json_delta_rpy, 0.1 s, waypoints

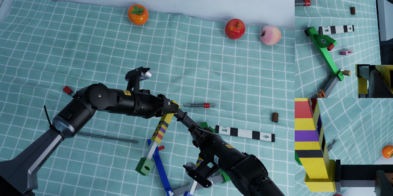R 271 -88 229, 59 40 -70, 25 73 63, 16. L 313 -8 273, 25 -78 -57, -13 -61 78, 26. Camera -5 3 1022, 41 6 -91, 15 -99 0

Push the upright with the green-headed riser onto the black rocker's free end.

{"right": {"position": {"x": 0.5, "y": 0.4, "z": -0.7}, "rotation": {"roll": -0.4, "pitch": 0.2, "yaw": -0.3}, "grip": 0.00}, "left": {"position": {"x": -4.0, "y": -4.3, "z": -11.4}, "rotation": {"roll": -0.7, "pitch": 1.8, "yaw": -0.4}, "grip": 0.00}}
